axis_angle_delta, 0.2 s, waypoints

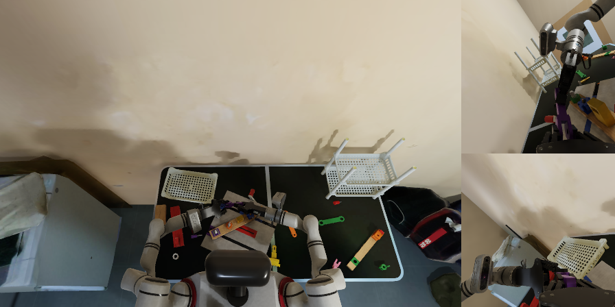R 377 -10 183, 35 91 -21, 62 -39 -68, 13. L 384 39 157, 42 -88 -23, -78 -22 -59, 22. Camera -12 21 1329, 50 0 -87, 0 -100 0

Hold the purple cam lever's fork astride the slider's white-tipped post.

right position: 0.0 -0.1 0.0; rotation: -0.99 -0.04 0.15 0.9; gripper: 0.0
left position: 0.0 0.0 0.0; rotation: 0.21 0.87 -0.45 0.7; gripper: 3.4
